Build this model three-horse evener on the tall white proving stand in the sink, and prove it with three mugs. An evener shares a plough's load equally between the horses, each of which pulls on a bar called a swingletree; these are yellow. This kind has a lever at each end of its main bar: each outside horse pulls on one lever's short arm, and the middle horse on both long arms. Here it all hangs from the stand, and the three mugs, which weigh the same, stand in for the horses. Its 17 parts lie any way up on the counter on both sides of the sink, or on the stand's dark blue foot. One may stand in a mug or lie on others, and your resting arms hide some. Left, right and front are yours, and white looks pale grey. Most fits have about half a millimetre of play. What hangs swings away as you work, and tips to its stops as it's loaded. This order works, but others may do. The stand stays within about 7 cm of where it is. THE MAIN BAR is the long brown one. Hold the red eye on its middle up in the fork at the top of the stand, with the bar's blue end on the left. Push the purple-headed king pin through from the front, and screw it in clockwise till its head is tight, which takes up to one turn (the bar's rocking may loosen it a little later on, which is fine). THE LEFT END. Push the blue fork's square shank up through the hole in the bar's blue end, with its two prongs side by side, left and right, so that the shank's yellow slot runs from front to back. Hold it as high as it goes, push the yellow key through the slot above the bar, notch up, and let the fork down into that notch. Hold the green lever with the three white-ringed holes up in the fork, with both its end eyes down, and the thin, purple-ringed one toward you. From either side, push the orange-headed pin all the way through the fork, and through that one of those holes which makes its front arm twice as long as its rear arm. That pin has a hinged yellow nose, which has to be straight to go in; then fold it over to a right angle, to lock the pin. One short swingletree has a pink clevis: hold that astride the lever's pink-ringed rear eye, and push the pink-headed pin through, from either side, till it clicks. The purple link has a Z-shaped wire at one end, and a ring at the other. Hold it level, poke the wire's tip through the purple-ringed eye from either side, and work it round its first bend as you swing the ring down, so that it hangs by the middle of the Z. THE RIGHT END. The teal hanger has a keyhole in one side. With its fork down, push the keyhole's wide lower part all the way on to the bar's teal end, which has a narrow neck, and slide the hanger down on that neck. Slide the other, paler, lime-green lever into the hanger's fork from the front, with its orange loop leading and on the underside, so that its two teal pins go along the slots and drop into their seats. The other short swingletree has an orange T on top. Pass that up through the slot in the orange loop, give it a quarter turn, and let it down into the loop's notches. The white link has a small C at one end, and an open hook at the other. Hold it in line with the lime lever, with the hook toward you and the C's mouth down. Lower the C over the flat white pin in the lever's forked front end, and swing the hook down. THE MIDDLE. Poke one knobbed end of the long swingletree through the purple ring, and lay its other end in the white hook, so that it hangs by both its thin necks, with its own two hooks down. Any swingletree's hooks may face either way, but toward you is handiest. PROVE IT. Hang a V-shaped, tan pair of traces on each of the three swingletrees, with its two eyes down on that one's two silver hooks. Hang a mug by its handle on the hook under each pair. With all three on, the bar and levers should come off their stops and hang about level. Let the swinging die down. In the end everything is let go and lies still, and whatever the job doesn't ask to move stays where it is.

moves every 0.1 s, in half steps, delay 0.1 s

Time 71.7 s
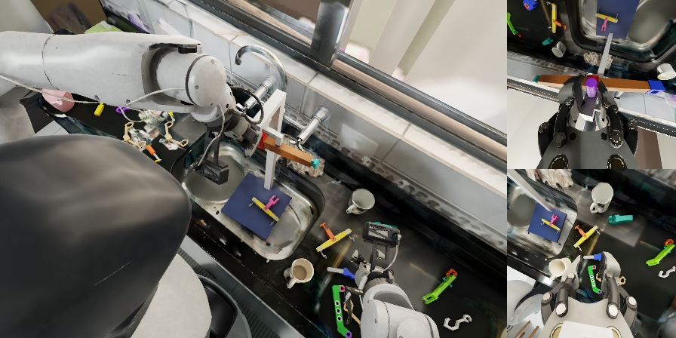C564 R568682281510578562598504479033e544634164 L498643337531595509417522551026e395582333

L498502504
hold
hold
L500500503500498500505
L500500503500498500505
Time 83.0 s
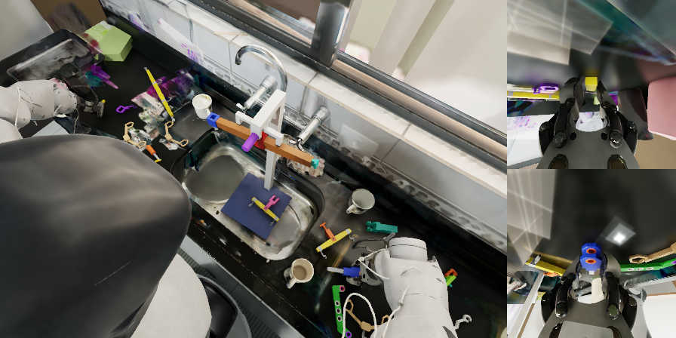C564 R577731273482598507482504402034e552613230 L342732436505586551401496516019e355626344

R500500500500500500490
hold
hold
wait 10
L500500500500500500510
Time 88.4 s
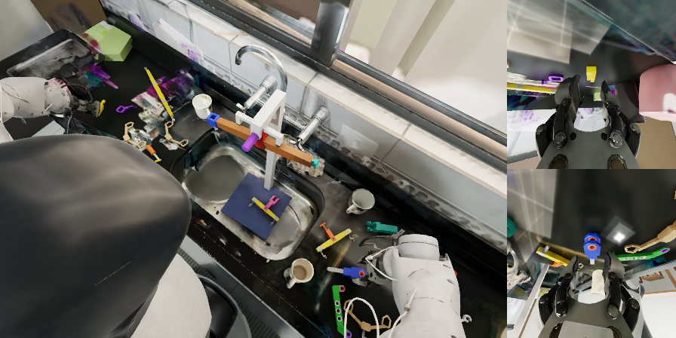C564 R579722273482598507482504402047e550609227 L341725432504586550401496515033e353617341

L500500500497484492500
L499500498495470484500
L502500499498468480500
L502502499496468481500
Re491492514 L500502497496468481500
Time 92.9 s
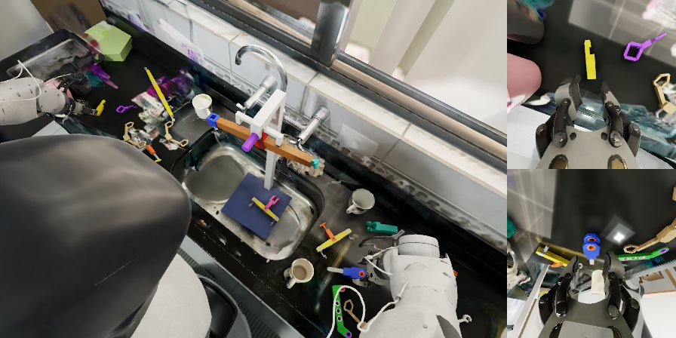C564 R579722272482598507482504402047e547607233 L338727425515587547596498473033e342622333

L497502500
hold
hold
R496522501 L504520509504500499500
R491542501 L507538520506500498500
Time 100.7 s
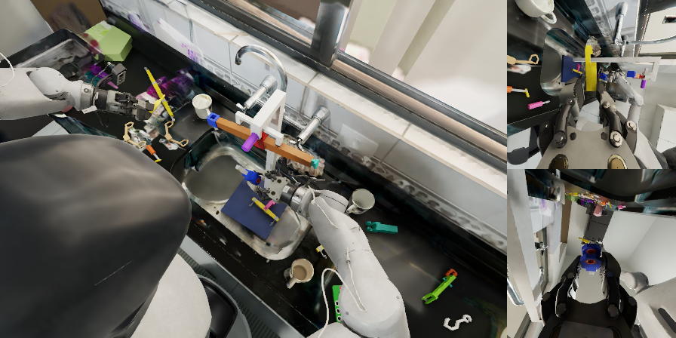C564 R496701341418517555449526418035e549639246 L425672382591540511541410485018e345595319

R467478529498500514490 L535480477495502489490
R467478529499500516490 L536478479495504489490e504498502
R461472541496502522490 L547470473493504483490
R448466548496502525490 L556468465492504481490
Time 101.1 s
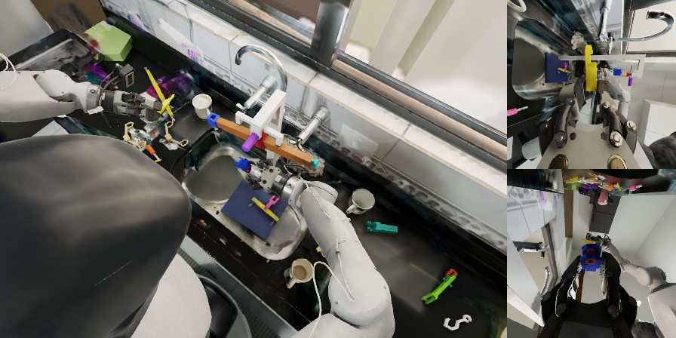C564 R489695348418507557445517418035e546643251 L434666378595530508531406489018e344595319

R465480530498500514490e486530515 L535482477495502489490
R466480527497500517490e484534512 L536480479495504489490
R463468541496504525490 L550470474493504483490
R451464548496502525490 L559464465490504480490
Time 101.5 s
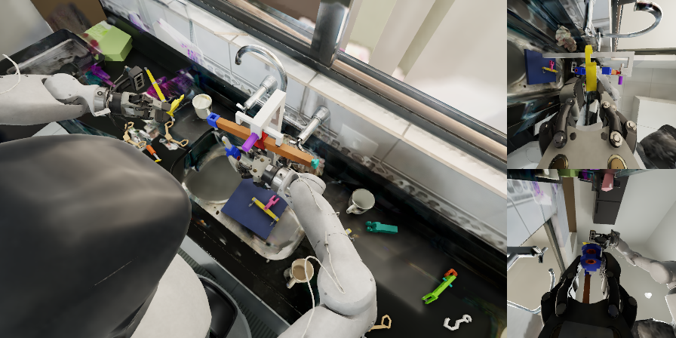C564 R481690356418497558442506419035e542649255 L442661373598521505521403492018e343597320

R464478529499500516490 L535480477493502487490
R484494509e494526499 L535480477493502487490
Re505526489 L549470472493504483490
R504498502 L560464464492506481490e502518520
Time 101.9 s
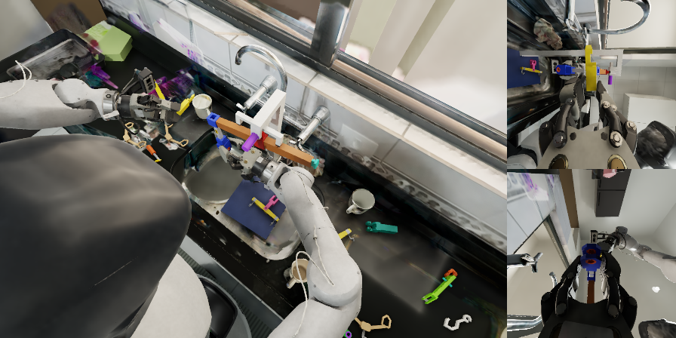C564 R475687360419491558442501419035e538653259 L451655368599510503510401497018e342600322

R504498502 L536478479495502489490e505508514
L535482477495504489490
L546472472493504483490
L551468465492504481490
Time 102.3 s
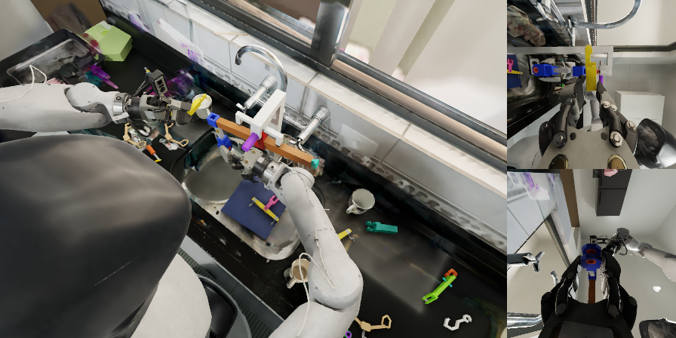C564 R476686361419490558441500419035e538654258 L460648363600500501500400501018e342604325

Re503516490 L534480475493504487490
Re503518490 L529484479496504491490
L530486483496502491490e503524518
L529484482496502491490e505524516
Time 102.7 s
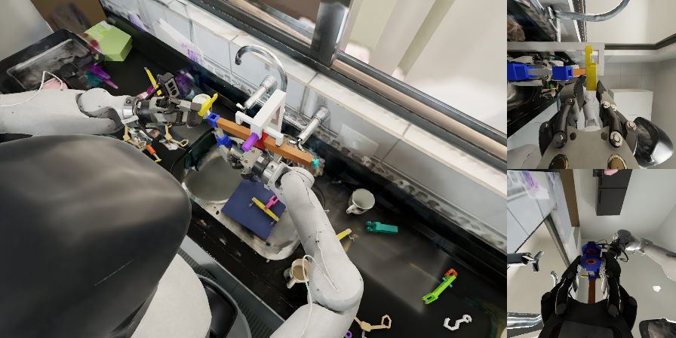C564 R475686361419489558442500419035e538656257 L468643359600490499490401504018e341611328

L521490485495502494490
L517492485495502494490
L513494491496502495490
L511494492
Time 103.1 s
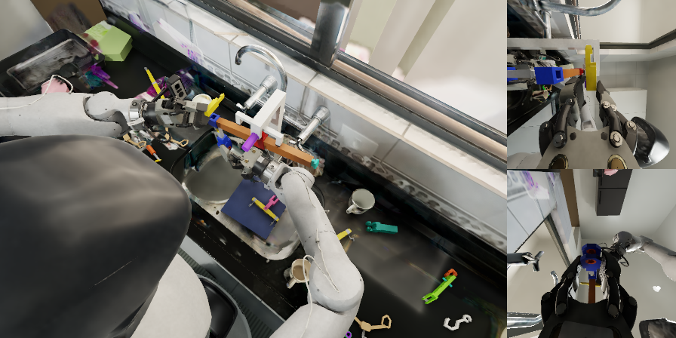C564 R476686361419489558441500419035e538656257 L472641356599485498485401507018e342616331

L510494493499500496490
Re503512493 L510496493
Re503512493 L510496493498502497490
L510496493498502497490
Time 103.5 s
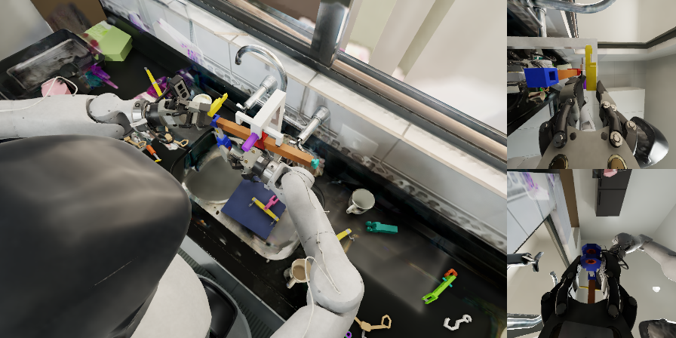C564 R476686361419490558442500419035e538657256 L474639355599483498483402507018e341620332

L505498496
hold
hold
hold
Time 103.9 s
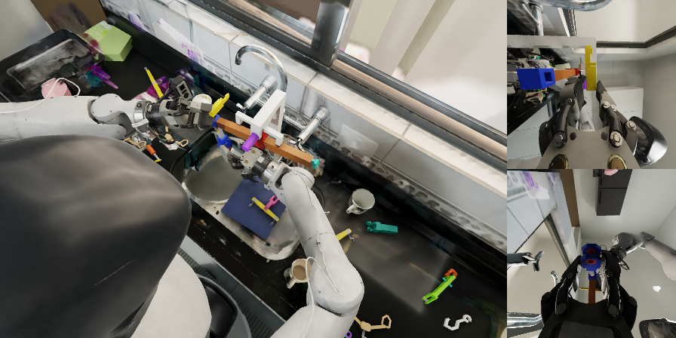C564 R476686361419489558441500419035e538658256 L475639355598482498482402508018e341622332

hold
hold
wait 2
R496494498 L502508499
R493486497 L500514497
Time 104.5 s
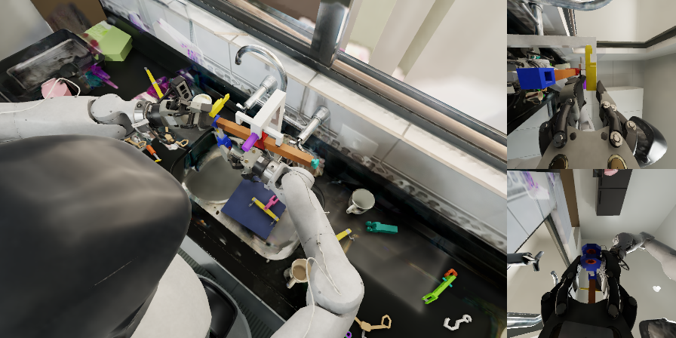C564 R476686361419490558442500419035e538658256 L475639354598482497482402508018e341623332

R494480499 L500516497
R497480502 L502516499
R497484502 L502516499
R497486502 L500512500
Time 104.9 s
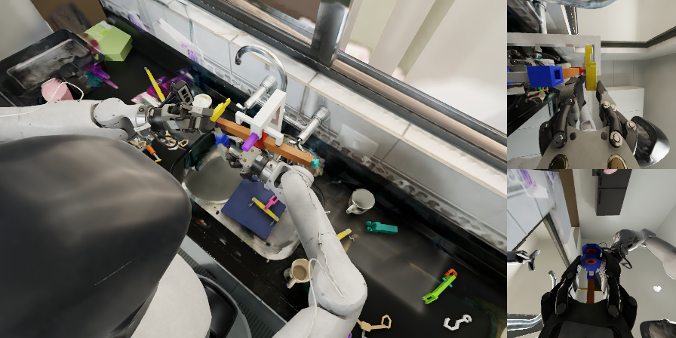C564 R474684360419490558442500419035e539657256 L475642354598482497482402508018e341627333

R498490501501500502490e498510497 L500510500
R498490504502500503490e496516498 L501506502e497526500
R495492504504500505490 Le497520500
R494492505 L500496503
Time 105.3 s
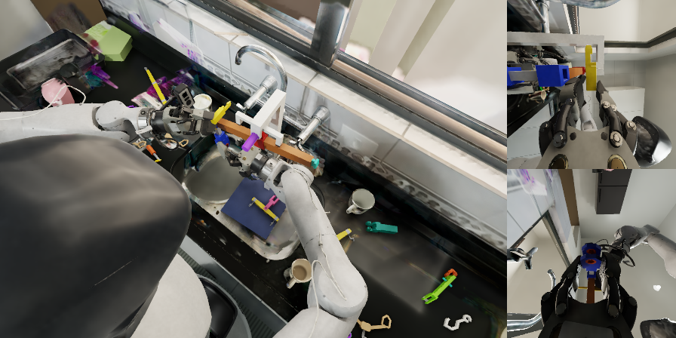C564 R474682361419488558442500419035e539658255 L476644353598482497482402509018e340631333

R491490504504500505490
R494494502
R496500501
R496500501
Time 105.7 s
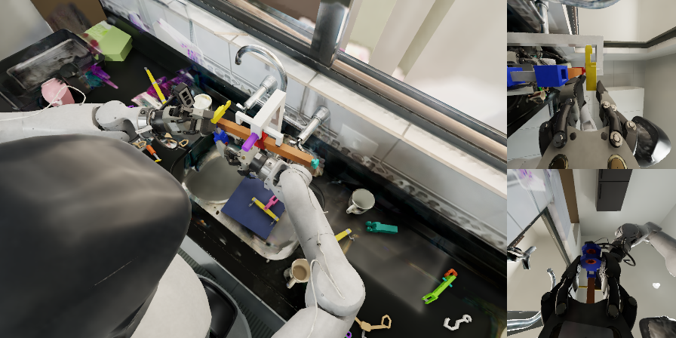C564 R474681361420486558441500419035e538659256 L476644353598482497482402509018e340631332

R496498501
R496498501
R496498501
hold
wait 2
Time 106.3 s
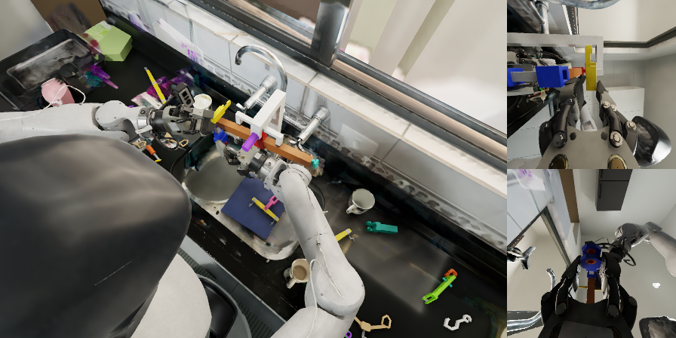C564 R473681361420485558441500419035e538659256 L475644353598482497482402508018e340631332

hold
R499496498497498500490 Le500510500
R496490498 Le500510500
R496482498
R500480500
R501476502
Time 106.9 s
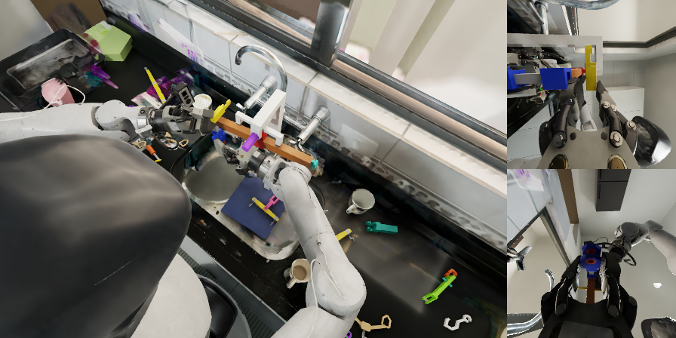C564 R472679361419486557442499418035e539658256 L475644354598482498482402508018e340632332

R500472503
R501472502e506504491
R500472500e507508490
R500472500
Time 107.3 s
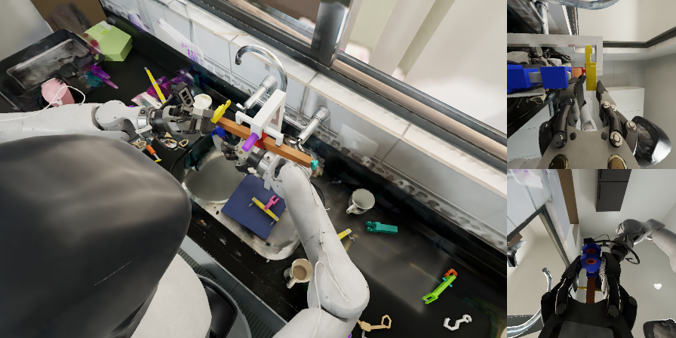C564 R472674362419487557442500418035e539657256 L475644354598482498482402508018e340632332

R500472500
R500476500
R499482498
R499490496
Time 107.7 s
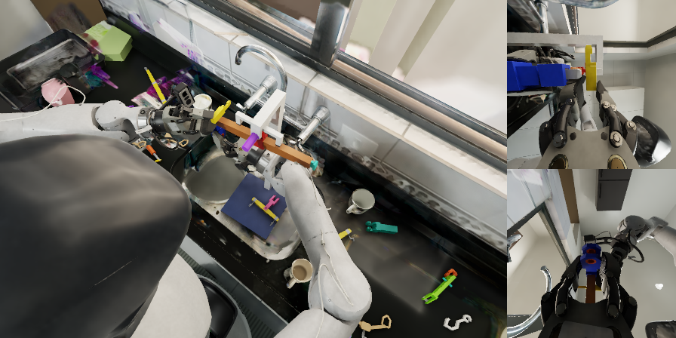C564 R472671362420487558442499419035e540656255 L475644353598482497482402508018e340632332

R499492496
R499492496
R499492498
R499492498
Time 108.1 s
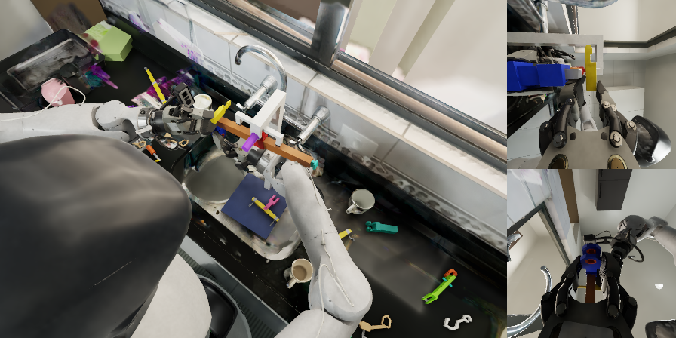C564 R472671362420487558442499419035e540656255 L475644353598482497482402508018e340632332

R499494498
R499496498
hold
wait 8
L489498485
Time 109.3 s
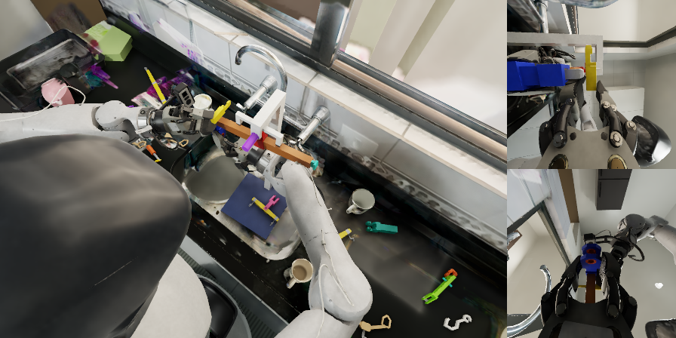C564 R472670362419486558442499419035e540656255 L476644353598482497482402508018e340630332

L479494468
R502502503 L474500454
R505504504 L471504447
R505504504 L470506455
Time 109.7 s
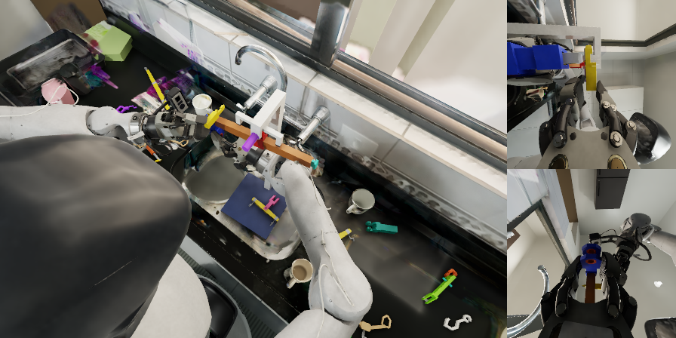C564 R471670362419486557443499418035e540656255 L471643348598481498481402508018e341617330

R504504502 L471508464
R502504503 L474516484
R501502502 L478520501
L483520510
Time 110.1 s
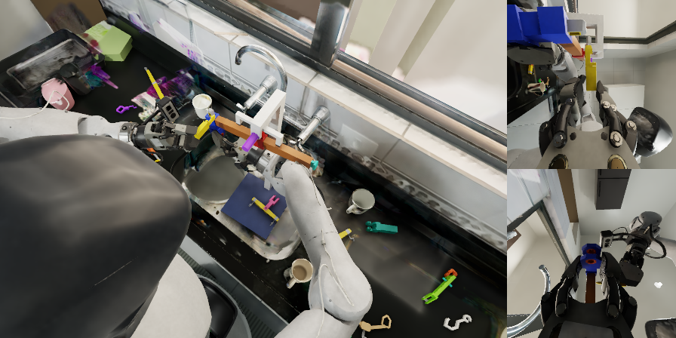C564 R472670362419486557442500418035e540656255 L466645343598482498482402508018e341608326

L491510504e490520500
L494508502e487524499
L492502503499502496490
L492504503
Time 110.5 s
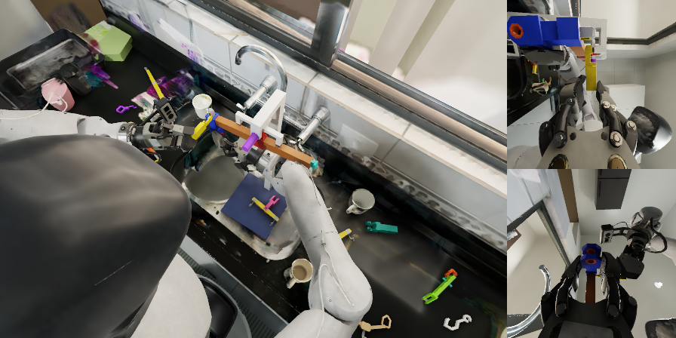C564 R472670362419486557442500418035e540656255 L463648345598482498482402509018e340610326

L492504503
L493506500
L494506502
L493506500e490518497
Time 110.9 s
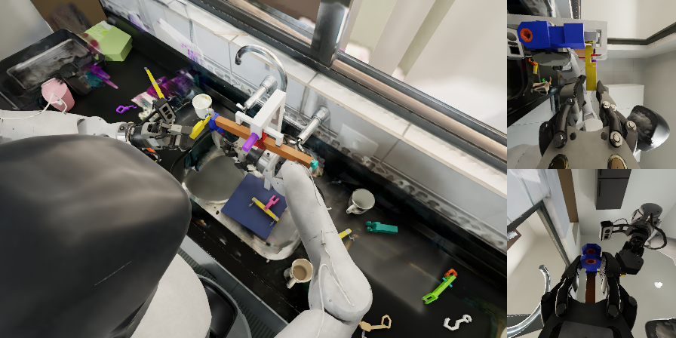C564 R472670362419486557442500418035e540656255 L462650346598482498482402509018e340612326

L496502498e490516497
hold
hold
hold
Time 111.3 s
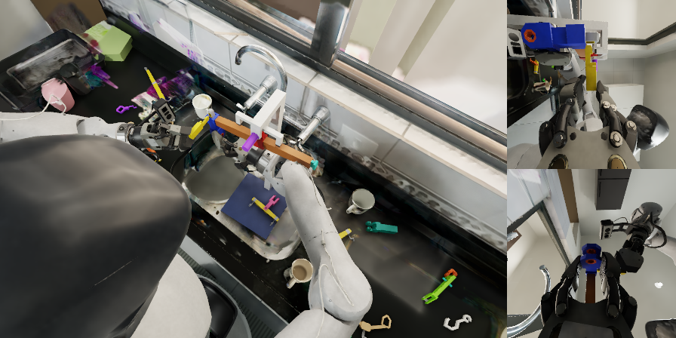C564 R472670362419486557442499418035e540656255 L461651346598481498482402509018e338614326

hold
L500498497
L502498499
L504498502
L505498506
L504498509
L505500511
L505500511
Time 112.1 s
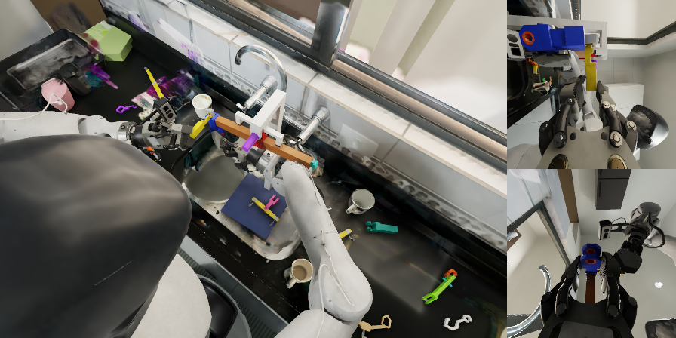C564 R472670362419486557442499418035e540656255 L462650347598481497481402509018e338615326

L505502511
L505502511e494520502
L504502509e496518501
L502500506
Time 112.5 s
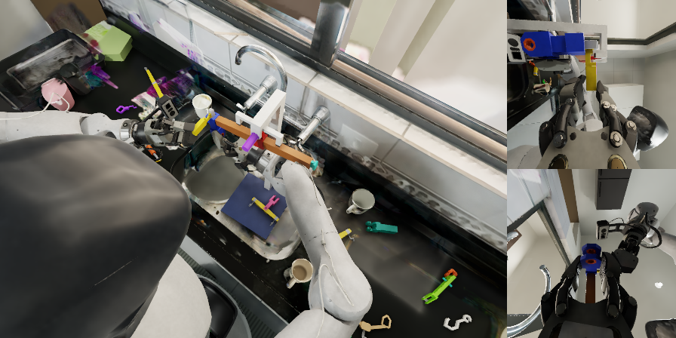C564 R472670362419486558442499419035e540656255 L463650349598481497481402509018e338618327

hold
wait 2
L504502505
L507500510
L508500511
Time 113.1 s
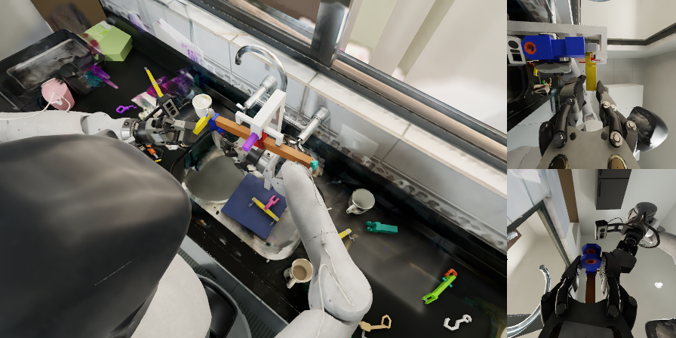C564 R472670362419486557442499418035e540656255 L464650350598481497481402509018e338619327

L508500511
L506500508
L505500506
L506500508
